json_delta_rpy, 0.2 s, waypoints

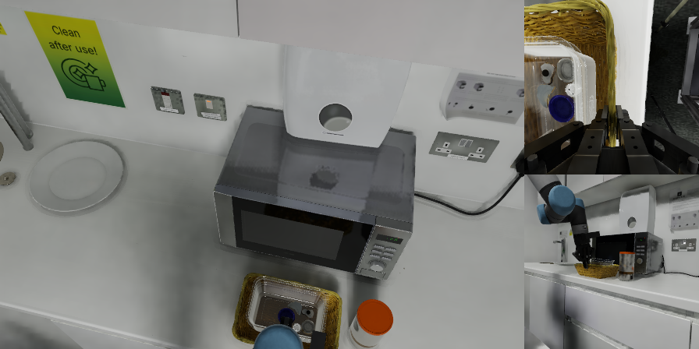R 402 20 65, 28 0 -96, -96 0 -28, 7. Camera 135 1 1025, 60 14 -79, 22 -97 0

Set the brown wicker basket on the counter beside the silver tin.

{"arm": {"rotation": {"roll": 0.0, "pitch": 0.1, "yaw": -0.1}, "grip": 0.26}}
